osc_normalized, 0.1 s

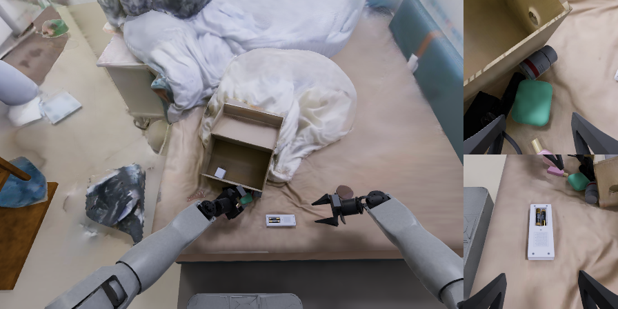R 446 -273 108, 0 84 -54, 100 0 1, 64. L 517 17 52, 44 -65 -62, -85 -52 -6, 58. Base. Camera 161 61 976, 54 -1 -84, 0 -100 0

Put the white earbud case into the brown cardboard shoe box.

[-0.007, 0.004, -0.001, 0.004, 0.004, 0.001, -0.45, 0.000, 0.000, 0.000, 0.000, 0.000, 0.000, -0.33, 0.000, 0.000, 0.000]
